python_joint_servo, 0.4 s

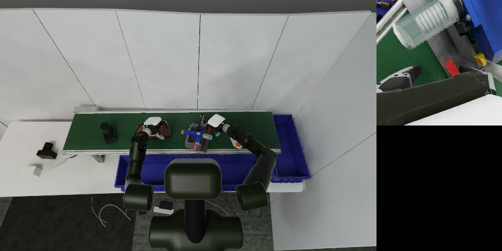R joints -43 -35 59 24 -38 -7 5, 503 -124 52, -2 17 -99, 70 70 10, 58, tips -7 110 175, -8 186 179, -15 118 112, -34 121 109, -54 124 107. L joints -21 20 0 -22 52 15 -66, 427 165 183, -12 -47 -88, 97 -25 1, 57, tips 7 115 171, 9 192 173, 20 125 109, 38 127 108, 58 129 106. Camera -161 9 1270, 51 2 -86, -1 -100 -2
right.servo_j([-0.748, -0.615, 1.031, 0.423, -0.659, -0.128, 0.096])
right.gripper.move(0.058)
right.move_thumb(-0.007, 0.110, 0.175)
right.move_index(-0.008, 0.186, 0.179)
right.move_middle(-0.015, 0.118, 0.112)
right.move_ring(-0.034, 0.121, 0.109)
right.move_little(-0.054, 0.124, 0.107)
left.servo_j([-0.360, 0.352, 0.004, -0.386, 0.910, 0.259, -1.159])
left.gripper.move(0.057)
left.move_thumb(0.007, 0.115, 0.171)
left.move_index(0.009, 0.192, 0.173)
left.move_middle(0.020, 0.125, 0.109)
left.move_ring(0.038, 0.127, 0.108)
left.move_little(0.058, 0.129, 0.106)

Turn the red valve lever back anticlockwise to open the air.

right.servo_j([-0.745, -0.697, 1.050, 0.257, -0.676, -0.011, 0.249])
right.gripper.move(0.065)
right.move_thumb(-0.007, 0.111, 0.175)
left.gripper.move(0.065)
left.move_thumb(0.007, 0.116, 0.171)
